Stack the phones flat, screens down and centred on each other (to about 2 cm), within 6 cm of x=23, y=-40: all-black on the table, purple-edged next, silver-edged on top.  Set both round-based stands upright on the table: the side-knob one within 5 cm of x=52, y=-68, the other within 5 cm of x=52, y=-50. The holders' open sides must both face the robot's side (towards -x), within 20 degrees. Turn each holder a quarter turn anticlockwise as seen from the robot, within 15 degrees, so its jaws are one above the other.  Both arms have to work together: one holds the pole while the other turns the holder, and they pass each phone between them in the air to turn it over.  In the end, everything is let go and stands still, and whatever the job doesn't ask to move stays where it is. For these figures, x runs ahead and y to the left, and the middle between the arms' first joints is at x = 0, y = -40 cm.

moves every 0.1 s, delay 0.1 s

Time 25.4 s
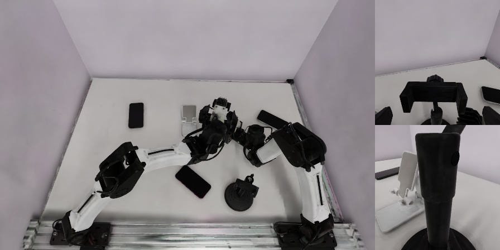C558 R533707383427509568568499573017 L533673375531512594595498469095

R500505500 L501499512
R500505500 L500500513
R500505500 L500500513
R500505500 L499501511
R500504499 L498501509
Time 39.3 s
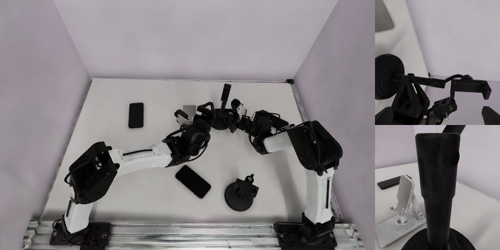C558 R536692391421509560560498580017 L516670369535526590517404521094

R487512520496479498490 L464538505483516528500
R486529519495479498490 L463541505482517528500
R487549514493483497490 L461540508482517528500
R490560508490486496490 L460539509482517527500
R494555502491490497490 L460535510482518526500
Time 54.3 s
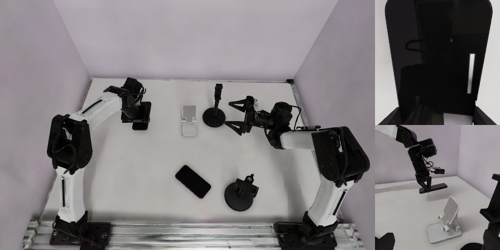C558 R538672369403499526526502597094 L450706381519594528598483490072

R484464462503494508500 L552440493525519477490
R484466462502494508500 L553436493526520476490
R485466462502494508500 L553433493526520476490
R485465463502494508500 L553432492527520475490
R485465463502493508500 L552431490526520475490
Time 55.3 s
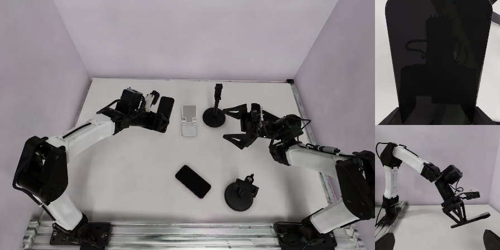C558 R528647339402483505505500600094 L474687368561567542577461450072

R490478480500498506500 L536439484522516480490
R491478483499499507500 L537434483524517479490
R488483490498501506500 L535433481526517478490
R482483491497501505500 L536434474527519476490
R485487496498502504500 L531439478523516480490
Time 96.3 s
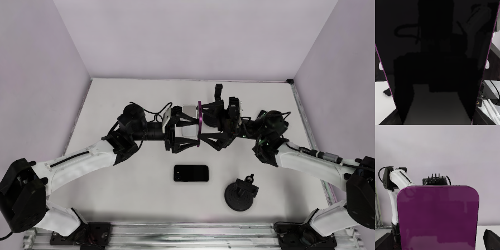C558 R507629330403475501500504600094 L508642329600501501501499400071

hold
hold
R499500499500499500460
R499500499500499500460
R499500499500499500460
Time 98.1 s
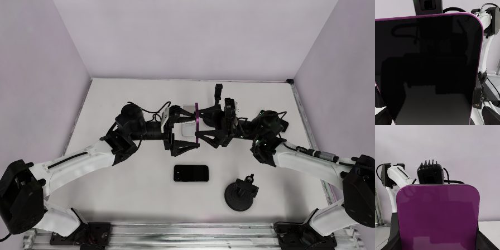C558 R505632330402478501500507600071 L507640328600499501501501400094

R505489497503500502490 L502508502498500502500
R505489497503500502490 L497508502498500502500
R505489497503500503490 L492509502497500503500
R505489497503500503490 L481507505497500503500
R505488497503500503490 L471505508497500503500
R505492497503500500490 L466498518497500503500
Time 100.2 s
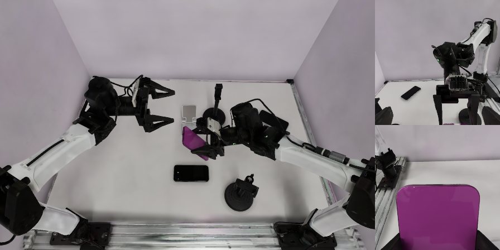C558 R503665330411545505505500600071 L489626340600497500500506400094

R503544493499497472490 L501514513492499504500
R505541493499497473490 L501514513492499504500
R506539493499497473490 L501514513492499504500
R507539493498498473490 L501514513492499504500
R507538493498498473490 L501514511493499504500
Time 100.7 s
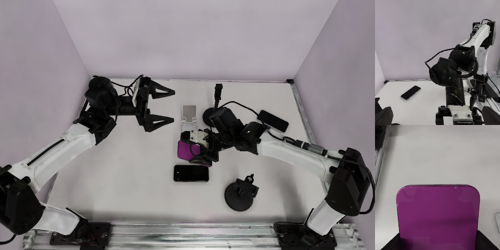C558 R502682330432573504503498600071 L489627342600498500500504400094

R508538492497499473490 L500510507495499503500
R508536492497499472490 L500504502497500501500
R509535492497499472490
R509534492497498475490
R510531492497499478490
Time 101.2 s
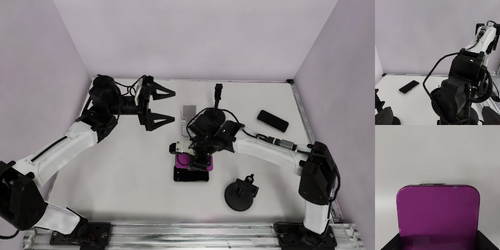C558 R501697329460592504501496600071 L489630343600500501501498400094

R511524492496499484490
R508518493497500489490
R506512494497500494490
R502509495497500497490
R500508495497500498490
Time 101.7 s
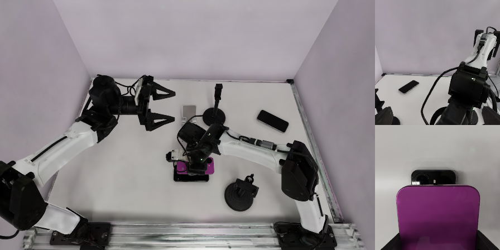C558 R503706328474597503499496600071 L489630343600500501501498400094

R499508495497500499490
R499505495497500500490
R497504495497500501490
R496505496497500501490
R496507496497500501490
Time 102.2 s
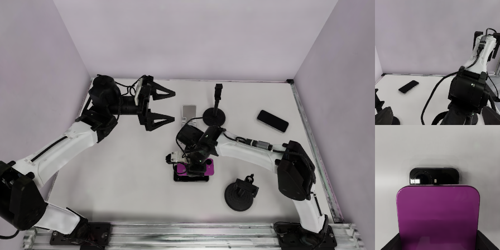C558 R503709328476597503499497600071 L489630343600500501501498400094

R497506496497500501490
R497502496497501502490
R497498497498501502490
R498498496498501502490
R499498496497500502490
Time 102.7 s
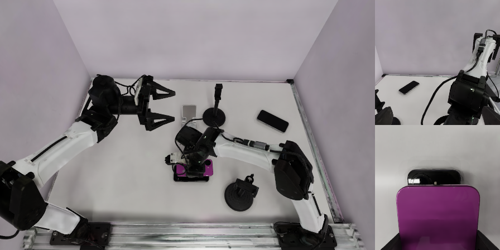C558 R502711328477597503499497600071 L489629343600500501501499400094

R499498496497500502490
R499499495497500502490
R499498496497501502490
R499499495497501502490
R500499495497501501490
R500499495497500501490
R500499495497500501490
R500499495497500501490
R500499495496501501490
R500499495497501501490
R500499495497501501490
R500499495497500501490
R500499495496500501490
R500499495496500501490
R500499495496501501490
R500499495496501501490
R500499494496501502490
R500499495496500502490
R500498495496500502490
R500499495496500501490
R499501494496501501490
R497504493496501501490
R496506493496501502490
R495508493497501502490
R495508494497501502490
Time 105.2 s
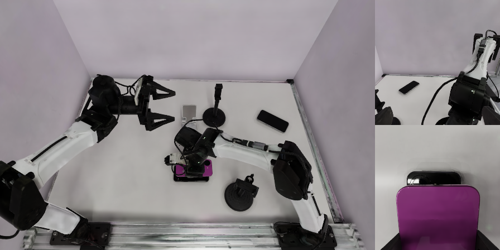C558 R501712328476597504498496600071 L489629343600500501501499400094

R495509493496501501490
R497512492496502500490
R498512492496502500490
R497510493496502501490
R497509494496502501490
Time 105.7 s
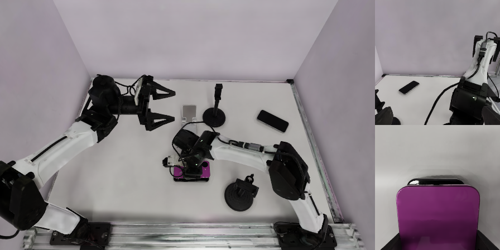C558 R499714327476597504498495600071 L489629343600500501501499400094

R498511494496502501490
R500513494496502500490
R500512494496502501490
R502510493496502501490
R503511493496502500490
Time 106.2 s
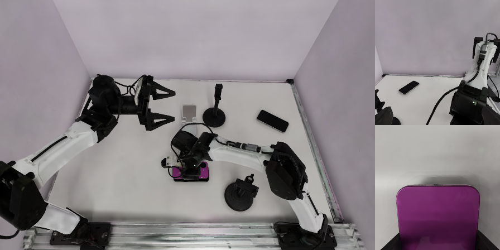C558 R497716328475597504498495600071 L489629343600500501501499400094

R504512492495502499490
R504511492495502500490
R504512492495502500490
R504512492495502500490
R504512492495502500490
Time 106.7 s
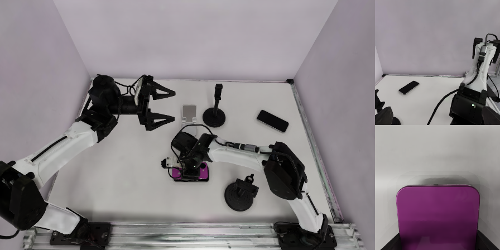C558 R497718328475597504498495600071 L489629343600500501501499400094

R504512492495502500490
R504513492495501499490
R505514492495501499490
R504513492495501499490
R505514492495501499490
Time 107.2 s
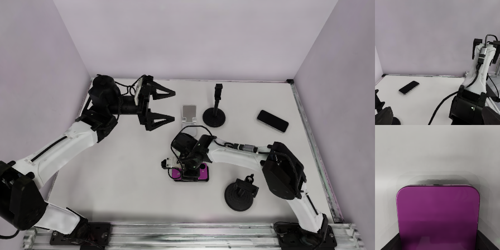C558 R497720328474597505498495600071 L489629343600500501501499400094

R506515491495501499490
R506517491495501499490
R500500500500500500490
hold
hold
hold
hold
R500499499
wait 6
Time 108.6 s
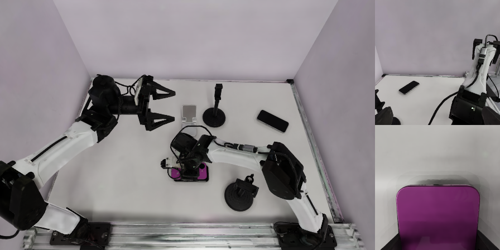C558 R497720328474596505498494600071 L489629343600500501501499400094

hold
hold
hold
hold
hold
hold
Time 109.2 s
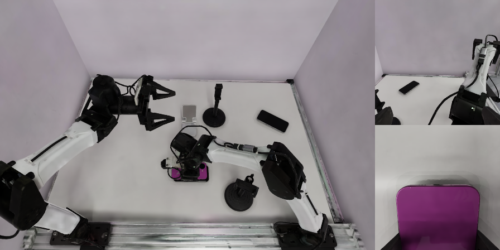C558 R497720328475597505498494600071 L489629343600500501501499400094

R500500499500500501525
R500500499500500501525
R500500499500500501523
hold
hold
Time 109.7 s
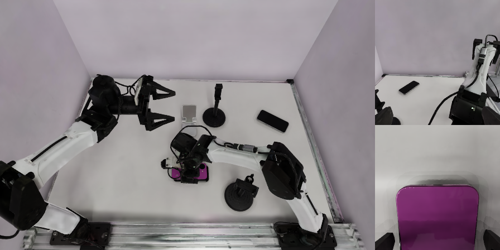C558 R497720328475597505498494600094 L489629343600500501501499400094

hold
hold
R501495499
R502491499
R503479500
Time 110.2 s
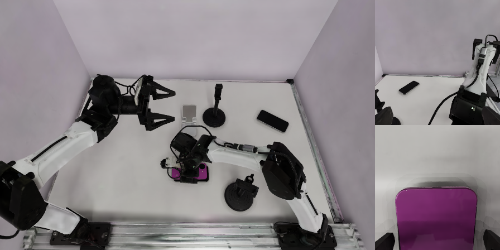C558 R496720328474596505498494600094 L489629343600500501501499400094

R505467500
R515456507498502499500
R523447515498504500500
R533450521497506500500
R542458525496508499500
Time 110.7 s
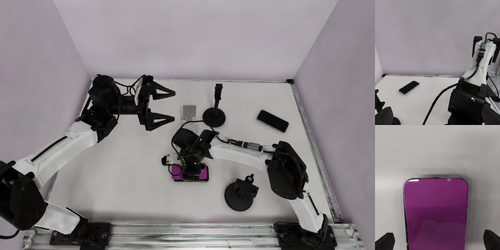C558 R500710331474597504501496600094 L489629343600500501501499400094

R545468523495507498500
R532478513496504498500
R530481511496503498500
R532480512496503498500
R538478517496505499500
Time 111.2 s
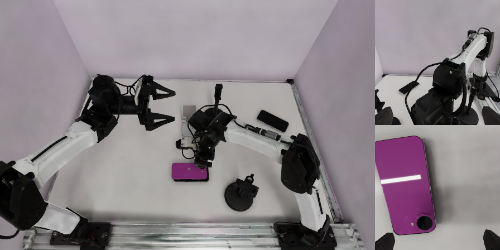C558 R513706339478597501511501599094 L489629343600500501501499400094

R531478515498504499500
R533479518498505500500
R532481517498504499500
R536483520497504499500
R530484516498503499500
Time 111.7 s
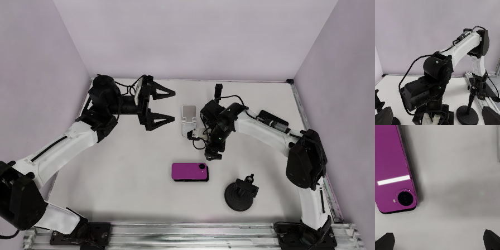C558 R525703348479598500519504598094 L489629343600500501501499400094

R532487518498503499500
R533490516498503498500
R537491519497504498500
R529492515498503498500
R533495516497503498500
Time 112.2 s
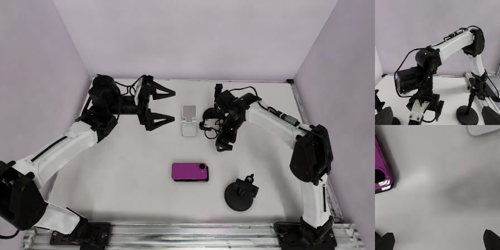C558 R537701357480598501527505596094 L489629343600500501501499400094

R534499514497503497500
R539502517496503497500
R531503513496503497500
R534504514496503497500
R535507513495503497500
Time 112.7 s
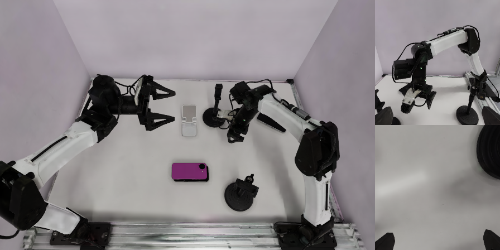C558 R549700365481598503534504594094 L489629343600500501501499400094

R540508514495503496500
R532508511495502497500
R535507511496503497500
R536505511496502497500
R541505513496503497500
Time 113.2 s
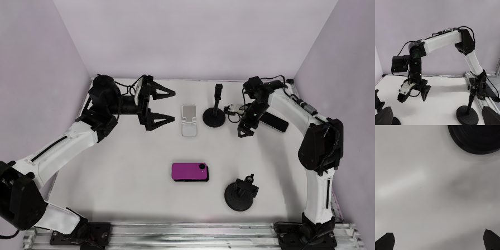C558 R560701372482598503539504592094 L489629343600500501501499400094

R534505510496502497500
R537505510496503497500
R537505509496503497500
R542504512497503497500
R534504508497502497500
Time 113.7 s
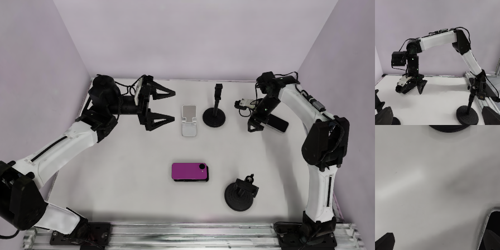C558 R573700379482598505544503590094 L489629343600500501501499400094

R538505509497503497500
R537505509497503497500
R542505513497504497500
R535506508497503497500
R538507508497503497500
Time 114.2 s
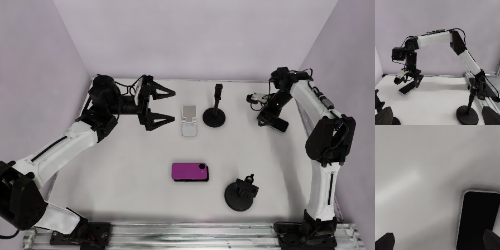C558 R587699386483598509550500586094 L489629343600500501501499400094

R538508507496503497500
R543508512497503497500
R534509507497503497500
R535514502496503498500
R530515499495502498500
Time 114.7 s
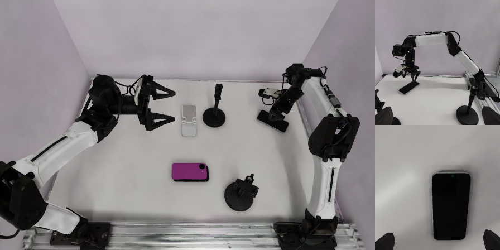C558 R600700392485598513556498583094 L489629343600500501501499400094

R529516501496501498500
R523516501496501498500
R519518498496501498500
R514517498497500498500
R510518497497499498500
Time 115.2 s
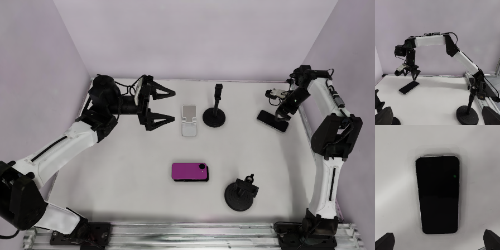C558 R606703394485598512557499582094 L489629343600500501501499400094

R510521496496499498500
R511522495496500499500
R510519496496500499500
R509520495496500499500
R507520494496500499500
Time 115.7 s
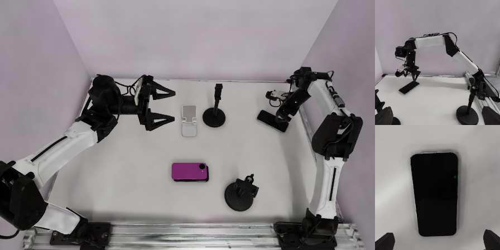C558 R607706394485598513557498582094 L489629343600500501501499400094

R506522493496500499500
R506518494496500499500
R506512496497500499500
R507508497
R506508496497500499500
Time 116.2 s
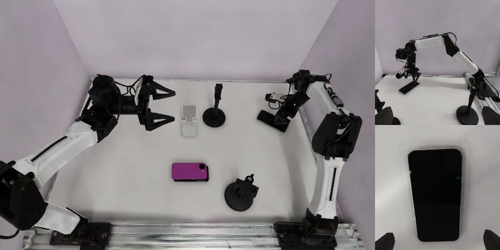C558 R607709393485598511557499582094 L489629343600500501501499400094

R506508496497500499500
R506508495497500499500
R506508495497500499500
R506508495497500499500
R506508495497500499500
R506508494497500499500
R506508494496500499500
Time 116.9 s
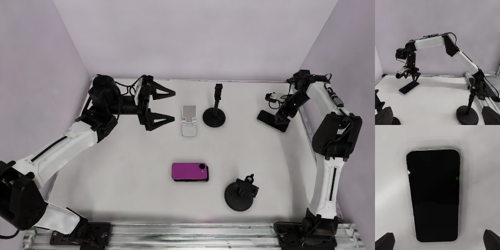C558 R608709394485598512557499582094 L489629343600500501501499400094

R505507495497500499500
R504506496497500499500
R504506495497500499500
R504506495497500499500
R504506495497500499500
R504506495497500499500
R504506495497500499500
R503506496497500499500
R503506496497500499500
R502506497
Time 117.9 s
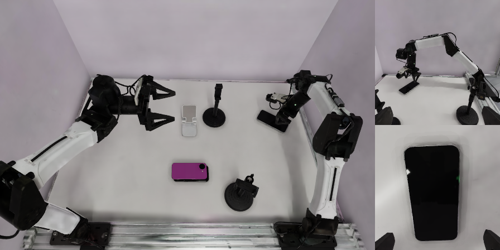C558 R609710393486598511557499582094 L489629343600500501501499400094

R501504498
R501503498
R500503498
R501503498
R501506498
R501509497
R501512497499499500500
R501513496
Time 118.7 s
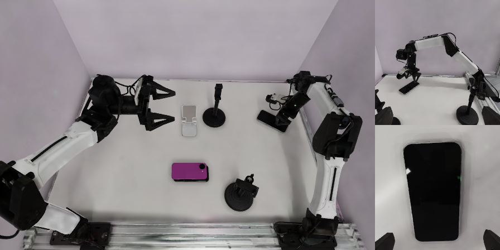C558 R609712392486599509557501582094 L489629343600500501501499400094

R501510499
R501507502
R501507502502498500500
R501505502
R501506501
